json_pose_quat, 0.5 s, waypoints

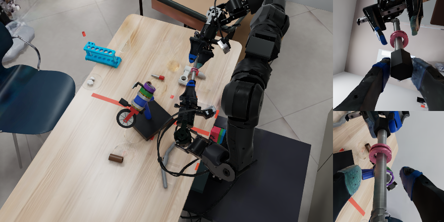R 207 -81 279, 7 93 -37, 28 34 90, 43. L 192 -9 260, 20 -94 28, 4 -28 -96, 21. Camera -20 739 1240, 21 -52 -83, -93 -38 0
{"right": {"position": [0.207, -0.081, 0.279], "rotation": [0.050, -0.135, -0.816, -0.560], "gripper": 0.043}, "left": {"position": [0.192, -0.009, 0.260], "rotation": [0.076, -0.068, 0.596, -0.797], "gripper": 0.021}}

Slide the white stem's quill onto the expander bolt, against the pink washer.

{"right": {"position": [0.205, -0.160, 0.303], "rotation": [0.037, -0.200, -0.793, -0.574], "gripper": 0.044}, "left": {"gripper": 0.000}}
